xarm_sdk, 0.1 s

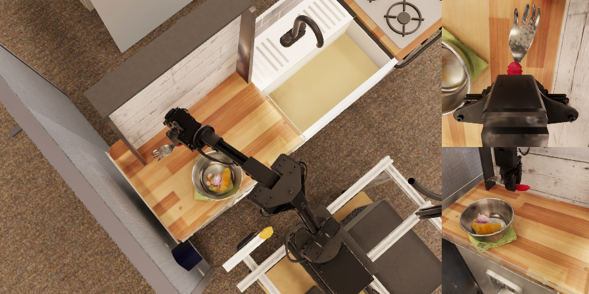R 371 80 64, -1 0 -100, 100 5 -1, 21. Camera 122 184 1194, 15 -13 -98, -63 -78 1
arm.set_servo_cartesian([370.9, 80.4, 63.9, -179.3, -0.1, 93.1])
arm.set_gripper_position(354)

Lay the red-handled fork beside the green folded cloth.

arm.set_servo_cartesian([370.6, 79.1, 65.0, -180.1, -0.1, 92.6])
arm.set_gripper_position(0)
